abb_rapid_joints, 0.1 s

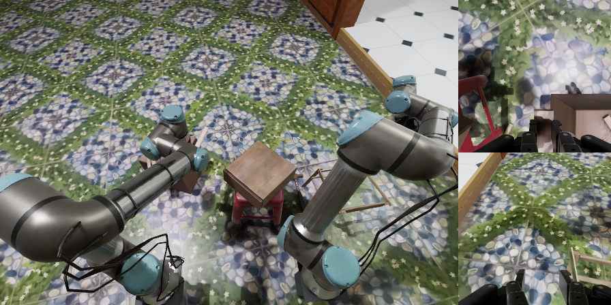R joints 47 -60 80 -94 -124 -57, 444 -740 436, -54 -26 -80, -36 93 -7, 45. L joints 60 -90 119 -118 -90 -8, 450 210 408, 0 0 -100, 35 94 0, 21. Camera -127 20 1312, 57 0 -82, -3 -100 -2
T_ROB_R: MoveAbsJ [47.4,-60.2,79.7,-94.1,-124.2,-57.3], vmax, fine, tool0;
T_ROB_R: g_MoveTo 45.4;
T_ROB_L: MoveAbsJ [60.5,-90.5,118.7,-118.2,-90.0,-8.4], vmax, fine, tool0;
T_ROB_L: g_MoveTo 21.0;

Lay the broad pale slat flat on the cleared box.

T_ROB_R: g_MoveTo 45.0;
T_ROB_L: MoveAbsJ [46.5,-88.8,117.6,-118.8,-90.0,10.8], vmax, fine, tool0;
T_ROB_L: g_MoveTo 0.1;
